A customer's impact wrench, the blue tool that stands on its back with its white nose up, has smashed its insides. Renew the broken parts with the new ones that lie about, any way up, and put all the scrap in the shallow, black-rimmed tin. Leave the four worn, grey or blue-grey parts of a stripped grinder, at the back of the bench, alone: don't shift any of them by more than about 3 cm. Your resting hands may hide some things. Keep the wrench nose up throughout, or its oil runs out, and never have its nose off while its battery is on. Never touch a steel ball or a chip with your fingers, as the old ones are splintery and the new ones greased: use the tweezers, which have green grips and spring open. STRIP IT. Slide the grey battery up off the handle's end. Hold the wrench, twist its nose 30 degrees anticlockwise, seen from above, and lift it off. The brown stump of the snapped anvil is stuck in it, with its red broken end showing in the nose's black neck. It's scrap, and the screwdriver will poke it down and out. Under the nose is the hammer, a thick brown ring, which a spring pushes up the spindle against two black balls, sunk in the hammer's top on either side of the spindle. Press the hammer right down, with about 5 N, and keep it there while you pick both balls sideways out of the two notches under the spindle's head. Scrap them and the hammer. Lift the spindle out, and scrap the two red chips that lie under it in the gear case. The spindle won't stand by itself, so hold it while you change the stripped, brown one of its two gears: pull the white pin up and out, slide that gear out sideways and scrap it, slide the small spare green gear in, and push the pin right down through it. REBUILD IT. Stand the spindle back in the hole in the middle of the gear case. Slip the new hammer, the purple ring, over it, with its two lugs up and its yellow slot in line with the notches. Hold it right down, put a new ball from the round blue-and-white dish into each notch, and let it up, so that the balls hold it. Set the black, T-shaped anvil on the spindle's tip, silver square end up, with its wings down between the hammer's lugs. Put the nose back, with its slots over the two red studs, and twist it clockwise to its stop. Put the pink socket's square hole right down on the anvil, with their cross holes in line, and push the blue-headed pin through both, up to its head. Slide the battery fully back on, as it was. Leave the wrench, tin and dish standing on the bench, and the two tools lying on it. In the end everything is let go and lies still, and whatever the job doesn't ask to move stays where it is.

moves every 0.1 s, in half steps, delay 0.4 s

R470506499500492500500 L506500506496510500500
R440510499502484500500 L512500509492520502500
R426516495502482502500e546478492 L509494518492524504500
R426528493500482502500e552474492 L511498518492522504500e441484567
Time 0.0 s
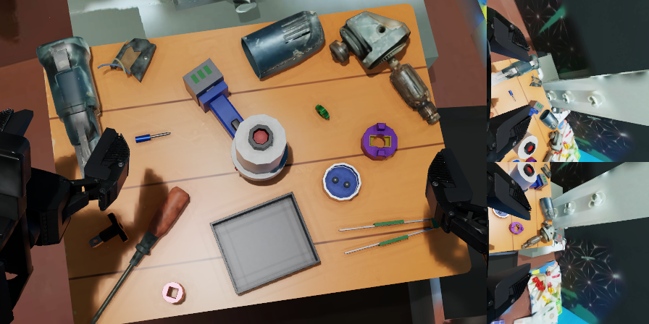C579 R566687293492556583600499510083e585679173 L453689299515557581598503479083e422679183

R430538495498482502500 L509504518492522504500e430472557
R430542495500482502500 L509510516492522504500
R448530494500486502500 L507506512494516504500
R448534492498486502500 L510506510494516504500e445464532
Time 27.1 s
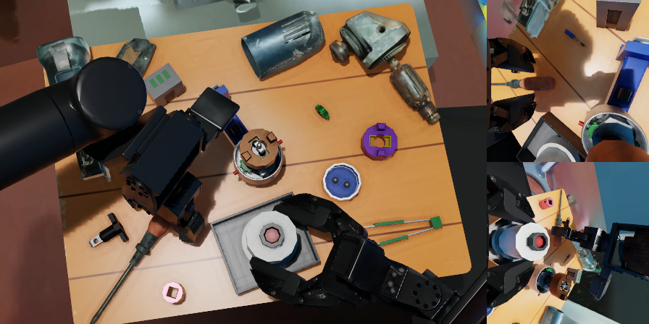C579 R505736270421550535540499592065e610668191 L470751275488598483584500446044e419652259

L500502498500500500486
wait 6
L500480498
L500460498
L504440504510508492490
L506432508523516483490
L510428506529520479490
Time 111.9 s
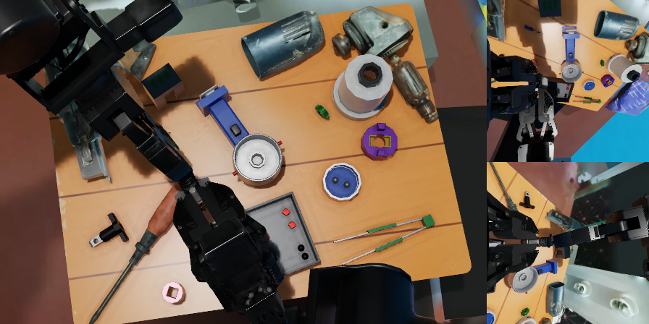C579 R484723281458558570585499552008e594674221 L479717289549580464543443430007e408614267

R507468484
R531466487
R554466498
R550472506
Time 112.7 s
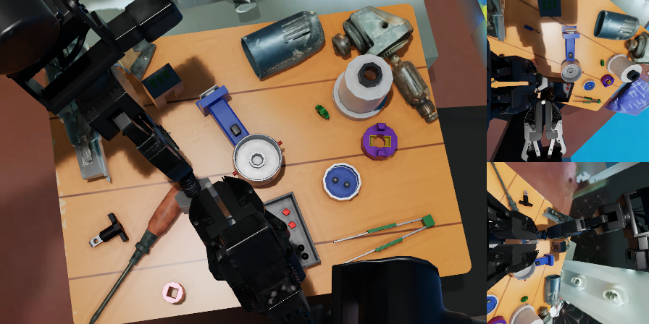C579 R491713282458558570585499552008e601670221 L479717289549580464543443430007e408614267

R547506532473512485493
R542506536471514483492
R544508542471514483492
R542516538469514483493
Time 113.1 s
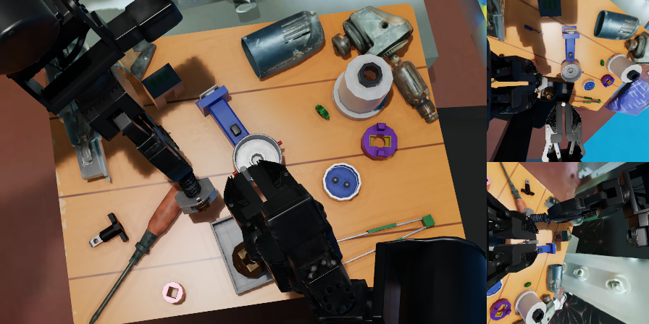C579 R502713287461563567587500550008e607665222 L479717289549580464543443430007e408614267

R544520538469514483493
R542524534467514485493
R542526534467516485493
R539530532467516485493
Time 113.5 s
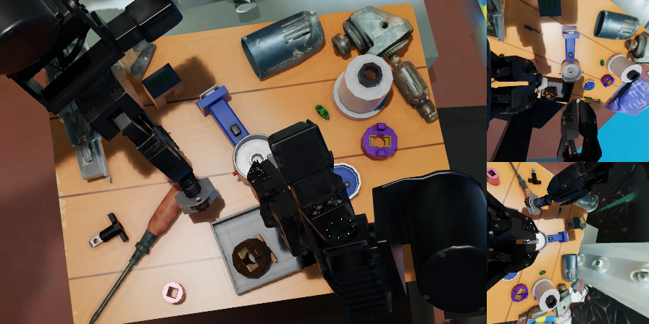C579 R510715292475581553591500542008e603663231 L479717289549580464543443430007e408614267

R537536528465514488493
R535542524463514488493
R535542524465516488493e463456560
R533554523468514489493e460456556
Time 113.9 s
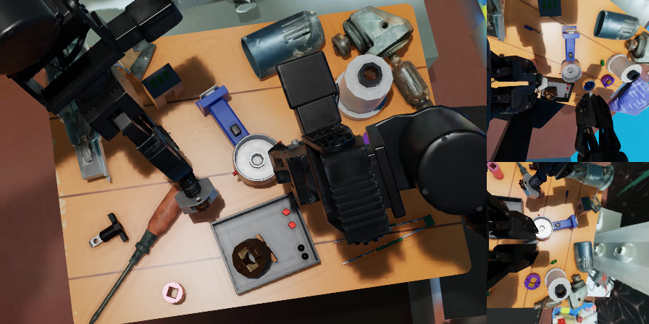C579 R517719297486592537594500534008e598660240 L479717289549580464543443430007e408614267

R539564526472512489493
R529548513482508491493
R520548509494504494493
R512554505
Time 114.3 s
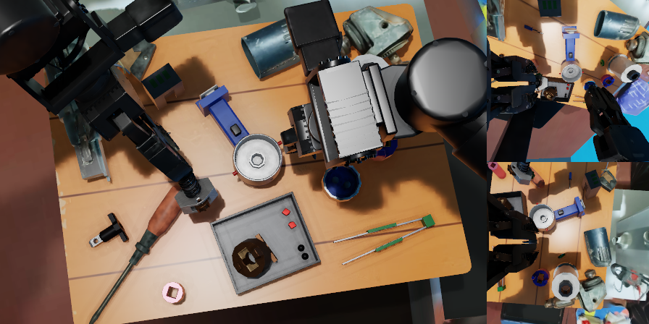C579 R523727301496599510597502524008e589654251 L479717289549580464543443430007e408614267

R514556501
R512546497
R506538496
R504532496
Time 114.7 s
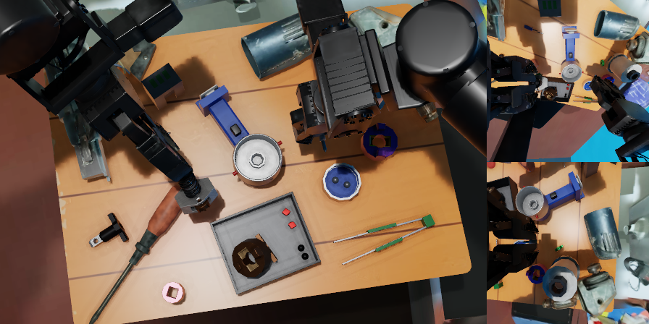C579 R527737305500600501598500520008e582651257 L479717289549580464543443430007e408614267

R504528496
R504524496
R504516494
R502514494
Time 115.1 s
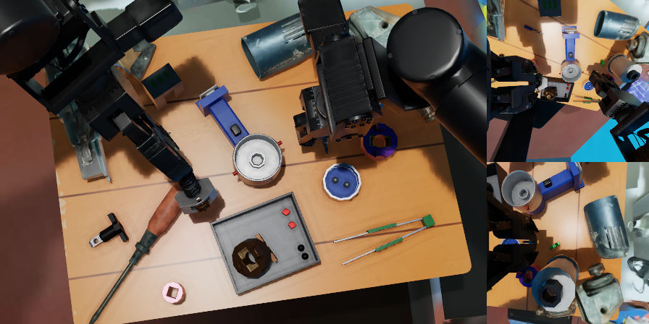C579 R529744306500600501598500520008e579652257 L479717289549580464543443430007e408614267

R502516496
R502520494
R502520494
R502516496e498494504
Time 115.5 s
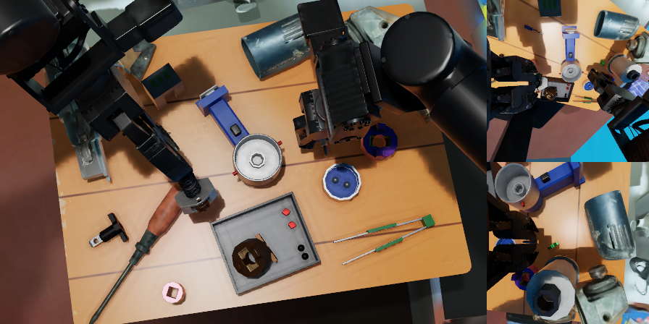C579 R529748306500600501598500520008e578652257 L479717289549580464543443430007e408614267

R502510496498500500517e500494504
R506504500500500498517
R504502498500500500514
R502502498500500500506
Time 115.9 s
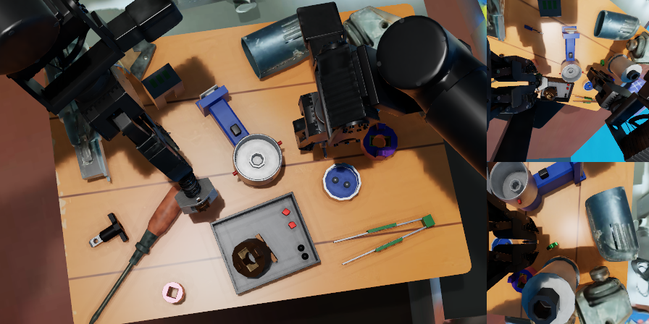C579 R528751306500600500598500520008e577653257 L479717289549580464543443430007e408614267

R502504498
R502504498
hold
hold
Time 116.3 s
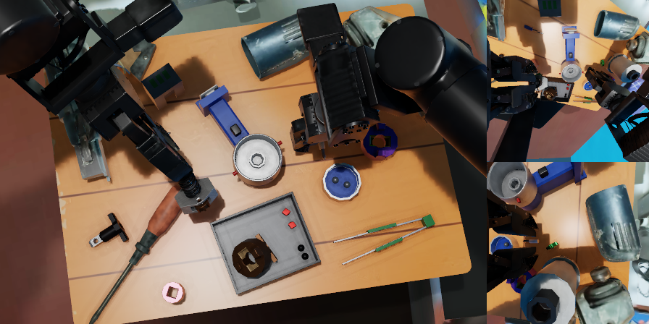C579 R529751306500600500598500520021e577652257 L479717289549580464543443430007e408614267

hold
hold
hold
hold
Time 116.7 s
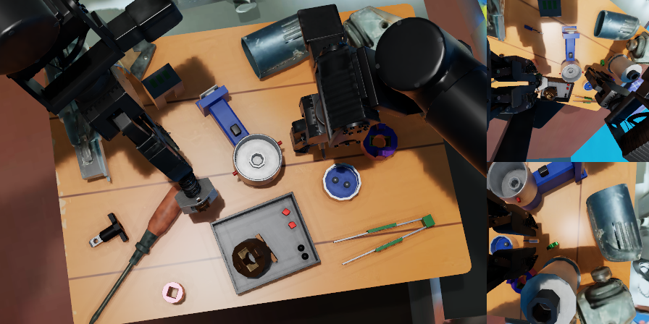C579 R529752305500600500598500520022e577652257 L479717289549580464543443430007e408614267

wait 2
R498478500
R498456498
R500434502
R504424504
R506422504
R510438502502484502500
R516452503502470502500
R518466503502462500505
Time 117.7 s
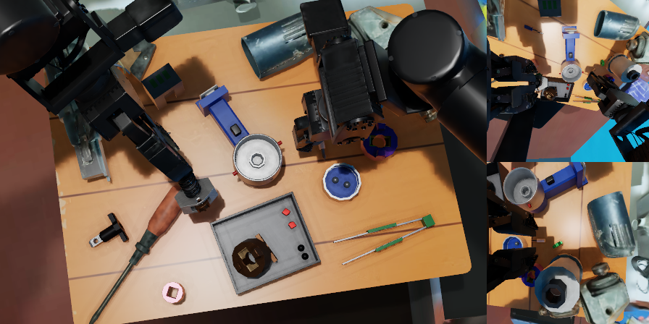C579 R529745304501600499598499519022e580651257 L479717289549580464543443430007e408614267

R516476503502462500505
R516480501500460500505 L518486493510510508493
R516480501500460500500 L538474488523520513493
R516480503502462502500 L561466483528526511493
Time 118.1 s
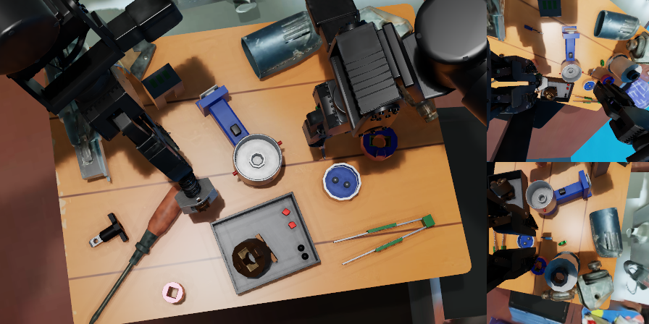C579 R532732304500600500595500533023e585646258 L479717289549580464543443430007e408614267

R514480501502460502500e515460511 L563478483528526511493
R514480499502460502500e521452513 L565488477527526511493
R520480503504458498500 L567492479528526509493
R520486497500458500506 L567498479530526509493e545504520
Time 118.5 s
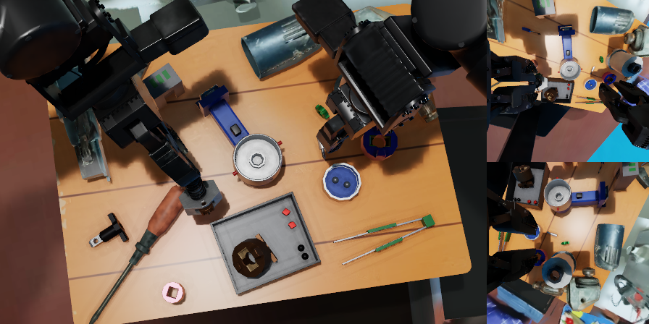C579 R536730304500600500582500558028e585641261 L484715287540586469540453421007e410611268

R518488495500458500506 L565500477530526507493e549510520
R522490497502458500505 L569506473528526505493
R522492495502458500500e526428505 L565512473528524505493
R526492497500460498500e524430503 L557518477524522503493
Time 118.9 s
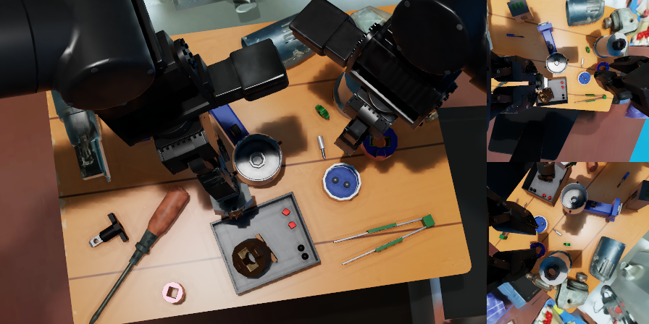C579 R540727305498600501563500578028e589634262 L496713284528594483528475407007e418608272

R530492501502460498500 L547522478522520501493
R528496499502460500500 L527524485522514501493
R526498495500460500500 L513526481520510501493
R526498499500460498500 L505524482524506501493e510540500
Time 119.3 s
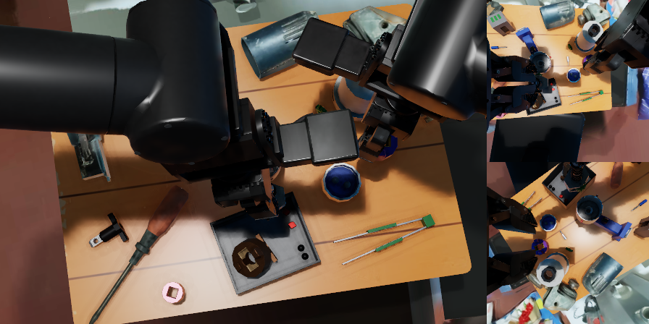C579 R543725304497600501538501593033e594624263 L508715281523597499512497401007e428610276

R526498501500460500500 L503522476528502501493e510550500
R526500501498460500500 L503522468528500501493
R526502501498462500500 L503522468528502501493
R522502505500462500500 L501524468530502503493
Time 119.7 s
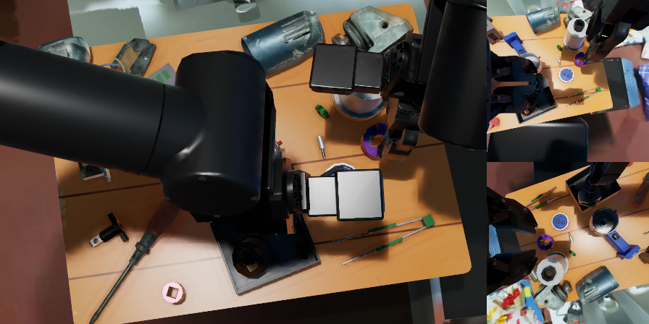C579 R548725305496600501509500600033e599615261 L513719279522596515503514401007e435613277

R525502511500462500500 L499524468530500503493
R523502515500462500500 L499526466528502501493e525574485
R521502517500466500500 L499524470526502501493e519576481
R513502513500480500500 L501518474514500501493
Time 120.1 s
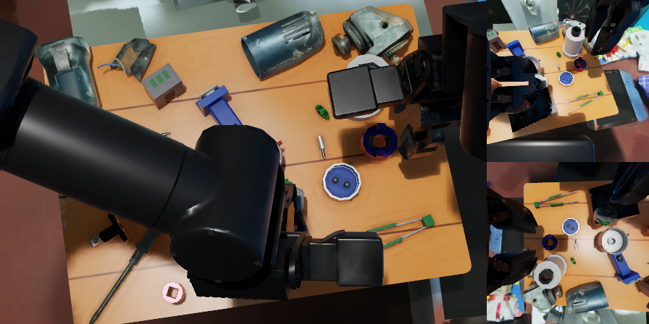C579 R552725305496600499480500598033e602610259 L514722276522590537503537407007e438623276

R507500516500480500500e502508498 L501510484
R501500516500474500500e500510500
R499502516500478502500
R497500516500480502500
